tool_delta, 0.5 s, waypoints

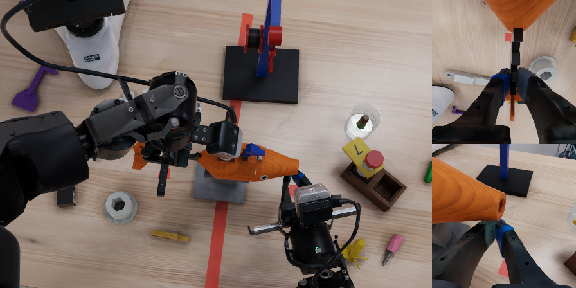R 113 832 233, -18 25 95, 98 1 19, 0. L -73 804 252, -10 99 1, -11 0 -99, 6. Camera 910, 0 95 32, 100 0 0

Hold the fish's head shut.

R503499500500501500500 L500500500500501500518
